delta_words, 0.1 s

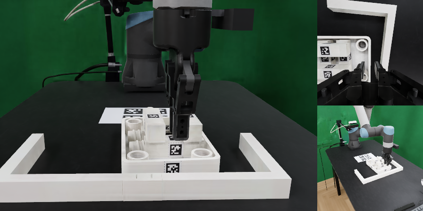R 31 144 415, 0 100 0, 11 0 -99, 24. Camera 232, 0 27 96, 100 -1 0

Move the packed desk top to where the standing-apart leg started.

R down 2 tipaway 0 open 1
